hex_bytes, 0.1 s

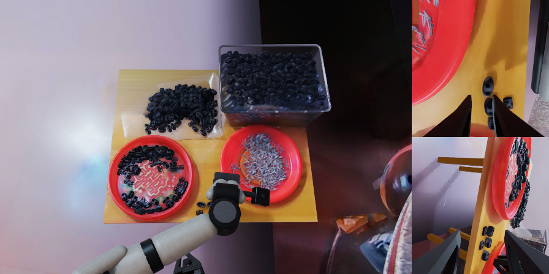R -60 924 24, -32 53 79, -19 -85 49, 45. L 45 937 175, 1 100 0, -12 0 -99, 21. Camera 980, -1 93 36, 100 1 0

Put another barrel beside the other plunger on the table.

8008008008008008008056FF7457D98137F67A0A87
